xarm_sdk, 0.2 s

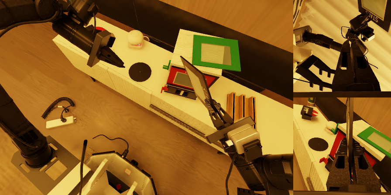R 373 -108 586, 55 83 2, 78 -52 33, 4. L 345 166 584, 7 -94 -34, 54 -25 80, 0. Camera 183 -33 919, 32 21 -92, 54 -84 0
right.set_servo_cartesian([372.8, -108.5, 586.2, 86.7, -70.6, 149.7])
right.set_gripper_position(33)
left.set_servo_cartesian([345.4, 166.0, 584.0, 113.3, 29.5, 16.1])
left.set_gripper_position(0)

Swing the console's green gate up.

right.set_servo_cartesian([392.4, -141.6, 605.5, 89.7, -71.2, 140.8])
right.set_gripper_position(0)
left.set_servo_cartesian([355.5, 167.0, 582.9, 111.6, 23.7, 14.4])
